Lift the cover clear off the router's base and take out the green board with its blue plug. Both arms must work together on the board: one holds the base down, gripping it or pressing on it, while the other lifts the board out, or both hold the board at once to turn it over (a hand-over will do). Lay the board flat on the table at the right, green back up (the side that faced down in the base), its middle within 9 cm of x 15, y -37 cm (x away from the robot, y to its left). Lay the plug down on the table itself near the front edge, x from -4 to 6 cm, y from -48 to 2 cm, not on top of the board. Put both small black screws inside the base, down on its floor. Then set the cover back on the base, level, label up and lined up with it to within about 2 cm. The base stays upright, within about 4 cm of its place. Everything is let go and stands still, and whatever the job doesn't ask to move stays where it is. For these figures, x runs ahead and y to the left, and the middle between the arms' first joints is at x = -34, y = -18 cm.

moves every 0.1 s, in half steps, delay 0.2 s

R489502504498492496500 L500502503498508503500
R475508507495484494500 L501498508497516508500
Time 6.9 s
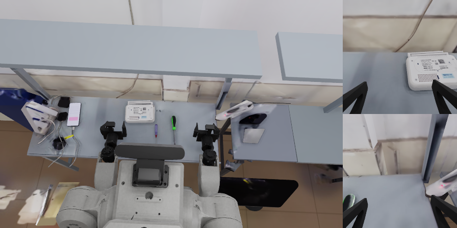C567 R552801362502534594600504496089e540793203 L428804365501536593600501498089e428792206

R457510518488470486488 L501500516495526514489
R464508515490476487489 L500498517495524514489
R456508522489468482495 L497498520492528517494
R470508513492478487500 L500498517495524514500
R446516519486462482490e594504555 L497498520494528515490
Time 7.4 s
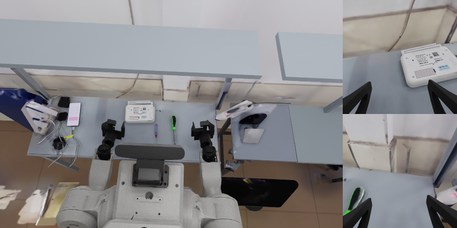C567 R545801365490539591599496513077e551794208 L429806367515541590598508480077e415792210

R465510517489474484490 L497500518494528515490
R450512527486462479495e598500576 L498502526491542523495
R433514533482450474490 L499504532486554529491
R419518539478438469490e637482644 L501508538482566534491e326444627
R425514547477436463484e637470674 L497508545480574540485e314426656
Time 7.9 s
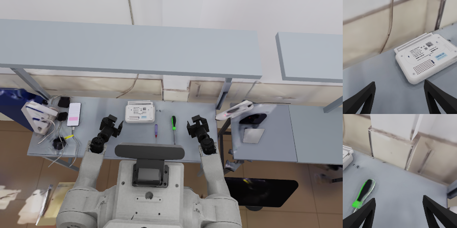C567 R534803369473551582591487539064e567795219 L429807371531550581588518456065e394789220

R420516550475430459490e630456704 L495508546481578543490e322414669
R439516539479446467495e597462662 L487506540481568538495e349418652
R431518543476438462490e594446695 L483504542483568540491e364414656
R451514536481452468490e571454655 L476500539485560536490e389420639
R439516542477440463495e567438692 L477498540487556535495e410424635
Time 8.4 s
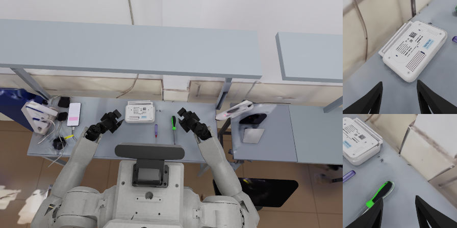C567 R519805375456564563570480569043e585791244 L433810375547563561563524426045e372782239

R457514535483452470500e550448654 L474496538490548530500e431434616
R441516543477442463489e538432687 L483494537491544526491e452444609
R455514537483454470489e525444653 L485494534491540523490e468454596
R439516545477442463495e510430687 L491494533492540521495e482464591
R454512538483452470500e504442652 L492492534493536520500e491470583
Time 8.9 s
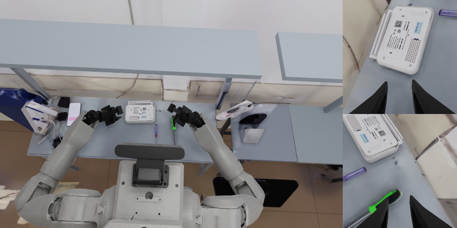C567 R508807379452575544546479586026e593786266 L431813380551578536529524407030e358770261

R437512548477440463490e483428684 L495492534493536520491e501476583
R450508540483450470490e481440650 L496492532494534518491e505480574
R434510548477440463495e455426678 L499492532495536516495e511484576
R446506542483450470500e458440643 L500490530496530515500
R431510546479442467494e433434657 L503492532495530514491
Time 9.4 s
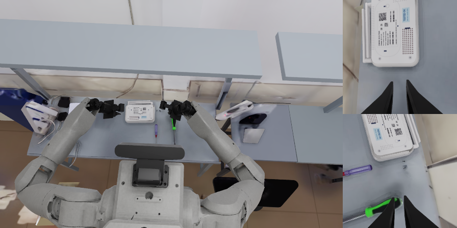C567 R501810384454585525521483596013e593778286 L430815384546588515497518402018e357765278

R447506538485454474494e444446623 L508494526494526511491
R438510543483448470500e421440633 L512498531494536515500
R440522540486452472496e416448617 L509506532490544520500
R443532537486456475500e412456599 L512510534488550523500
R459544525492472484500e433478560 L514518535495534514492e539490569
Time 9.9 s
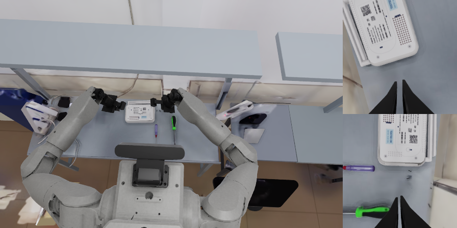C567 R491813389464593503490493599002e584770307 L428817388534594496467508406007e362763292

R476546515498490496500 L515526526499518504492e523492542
R495544496 L506526512
R510548490 L502528501
R504536491 L508520499
R499526492 L511516498e498494506
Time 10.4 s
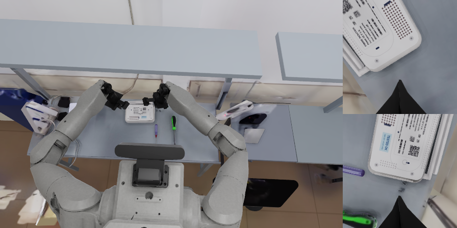C567 R484821394472596495474498597000e573766318 L428823393523596486449500414000e368761304

R499518492 L511510498e495490506
R500516493 L506504499
R499514492 L500492507
R499514492 L500490507
R497512490 L502494504
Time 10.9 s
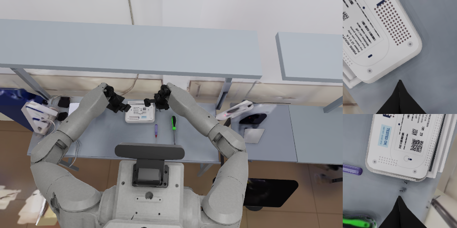C567 R485824395472596495474498597000e573767317 L430829391523596484448499415000e368761304

R497512490 L503496502
R499508492 L502496501
R500504497
hold
hold
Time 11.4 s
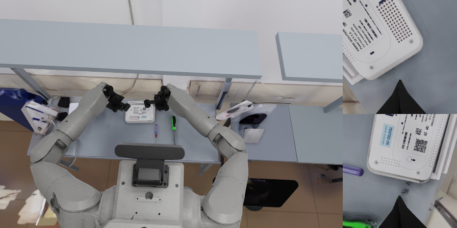C567 R485826393473596494474499597000e572768317 L430828392523596485448499414000e368761304

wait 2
R500516497 L500512500
R499534494501498498500 L500522500500496500500
R499544492 L504530498
R497546488 L507532498
R498532493 L509528494
R501520498 L510522493
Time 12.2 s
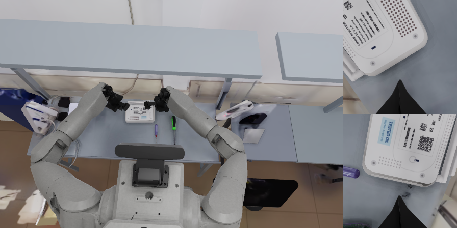C567 R485831393473596494473498596000e571769316 L428830393523596487450501414000e369761304

R497512500 L510518493
R494510501 L514516495e502498507
R488506499 L519512494e504496508
R486504499 L518506496
R486504499 L518498503
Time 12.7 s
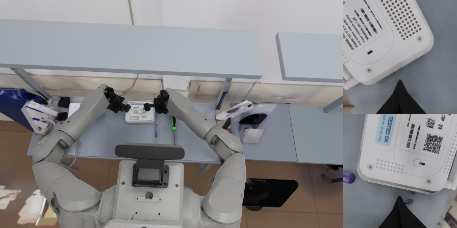C567 R484835393473596494474499596000e569770315 L430835392523596486449500414000e370762304

R486504499 L522494504
R486502499 L524496501
R483502500 L523498500
R484500498 L521500498
R485500496 L518500499
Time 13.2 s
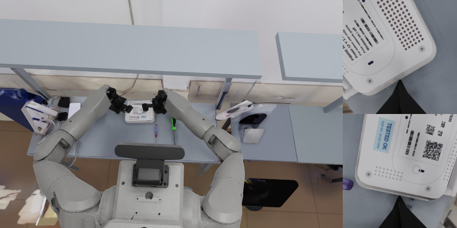C567 R482836393474596494473499596000e567771315 L432835392522596486450499414000e371762305

R488502496 L518500499
R491502496 L520502497
R488502496 L518500499
R488502496 L518500499
R491500496 L516500499
R491500496 L517500500
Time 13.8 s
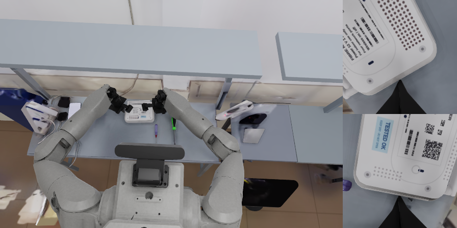C567 R481836393474596494474499597000e567771316 L431835393521597486450498413000e371762306

R485502496 L523500500
R481502496 L527498500
R479492494 L526488499
R479480494 L523478500
R469464482 L513462490501504496500
R457450468 L500452480502504494500
R427460441500498507500 L472466454502504494500
R405476417500500507500 L449484435502504494500
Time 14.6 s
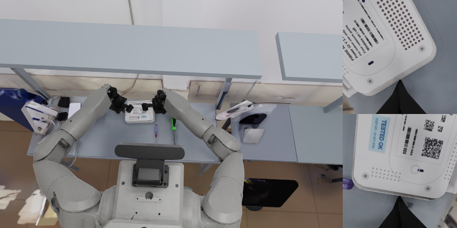C567 R482835392477597494476500597000e567771316 L432832391520597485450497414000e369761304

R391486402500500507500 L436502415498506496500
R388496389497498508500 L432512407495506496500
R390492396497498508500 L436508412498506496500
R394484404500500507500 L440502416501506496500
R398486409500500507500e447540463 L444504421499506494500
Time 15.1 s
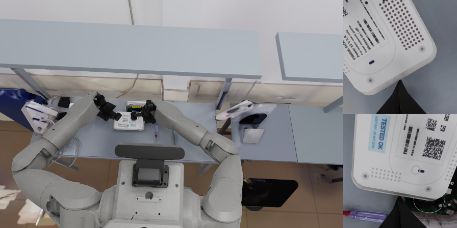C567 R466833374477597495480500598000e564776311 L416828376520597485447498415000e354753292

R403490416500498507500e444542458 L449508425499506494500
R427512438498498509500 L473526450498504496500
R453528460497498508500 L498542469
R475526484 L521540486500502493500
R483516492 L529528491499502492500
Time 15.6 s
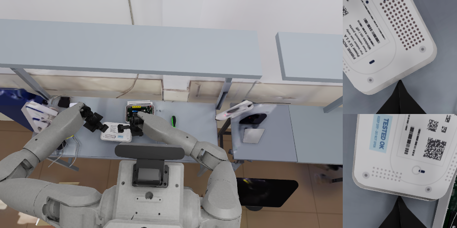C567 R449836358476597496483500598000e555783303 L400831362518597485444497417000e342743279

R480496497501496506500e482512484 L524514491498502493500
R475486497502496507500e482510487 L522506494499502494500
R475482497502498507500 L520502493499502494500
R476484489501496506500 L520502493499502494500
R476482492501496506500 L520502493499502494500
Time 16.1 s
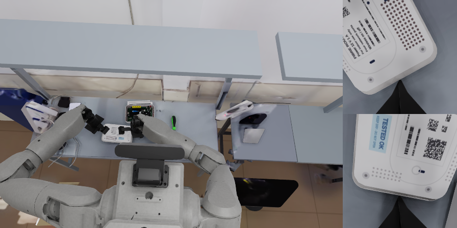C567 R450841358476597496483500599000e553786300 L400835361519597485444498417000e343746279

R476482492501496506500 L522502494500502493500
R479484492499496504500 L522502494500502493500
R476484492498496506500 L522502494499502494500
R477484491500496507500 L522502494499502494500
R477484491501498506500 L522500494499502494500
R478482493501498506500 L522502494499502494500
R478482496501496506500 L523502492500502493500
R478482496501496506500 L523502492500502493500
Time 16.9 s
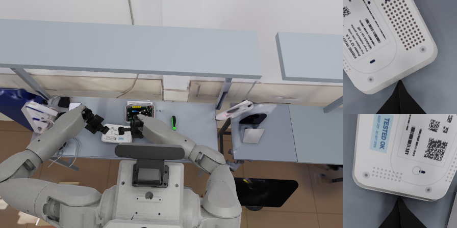C567 R450841357476597496483500599000e553786299 L400836361518597485444498417000e343746279

R478484496501496506500 L522500494499502494500
R478488493499496504500 L522508494499502492500
R479492492499496502500 L522516494498502489500
R479496492500496500500 L523520492500502487500
R479494494500498500500e476508492 L523520490498502489500
R484492495e479512484 L521512488497502490500
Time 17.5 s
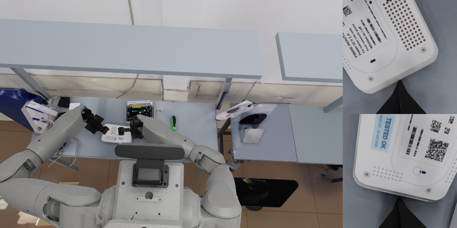C567 R450842357477597495483501598000e552786299 L400837362520597485444499417000e344746279

R486490495 L519506492499502492500
R500488490 L513502492499502492500
R510486493 L505500494498502493500
R518476493e513508482 L491500496
R521470496e512508481 L476500499
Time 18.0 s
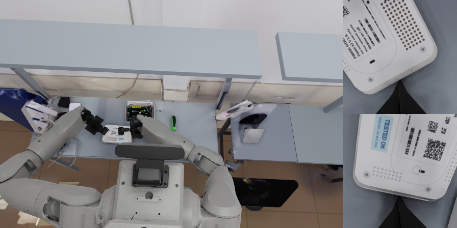C567 R450841357478598496482500598000e551787298 L400839361524596484443501418000e344747278

R514440498 L468478499
R511414498 L470456497
R508420543502504497514 L468444496502502507514
R503438590506510495508 L476436502504506508507
R500468627505516494514 L482450504507516510513
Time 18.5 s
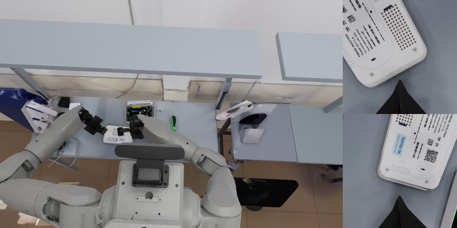C567 R451828353476597493480503598001e553786299 L401835360528595483442502418001e342744278

R491480633502516494507e432468554 L487464508510526513508
R484488635502516494514e421464553 L491478508512534514522
R482488631502516494510 L496482509514536515517
R486504592502510497508 L496488509515540516526
R491520556500506500500 L501492506515542516519
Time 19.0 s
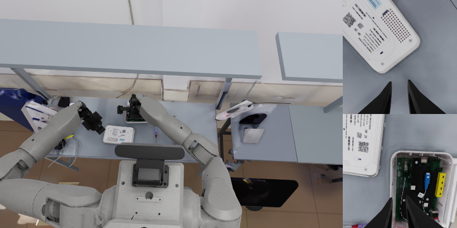C567 R451823383481598499493500600021e542779311 L400825362518598488427505431026e340740278

R496528519 L502494507514538515524
R506538502 L501494508512534514516e504510501
R507526498 L497494508510528513517
R506518499 L498496503507522510510
R506512499 L490500500504514508508
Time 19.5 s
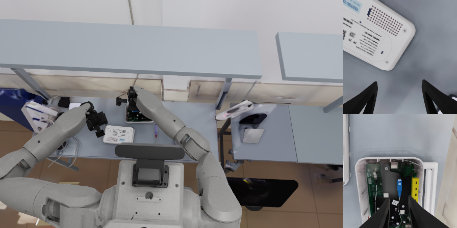C567 R448826394482598501497499600026e533775316 L403822365504600497408502460063e341740280

R504508501 L487502500502510507500
R504504501 L487502500501506506500
R504502501 L487500500
L488502499
L487500498
